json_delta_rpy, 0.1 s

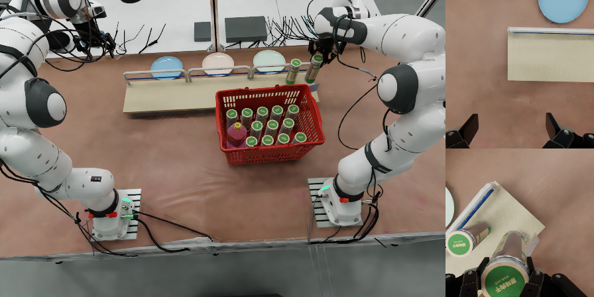R 558 -472 284, -1 2 -100, -76 -65 -1, 54. L 549 496 398, -9 0 -100, 1 -100 0, 89. Camera -293 11 1165, 44 -1 -90, -6 -100 -2

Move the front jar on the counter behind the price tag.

{"right": {"position": {"x": 9.5, "y": -3.8, "z": -7.8}, "rotation": {"roll": 0.0, "pitch": 0.1, "yaw": -2.7}, "grip": 0.15}}
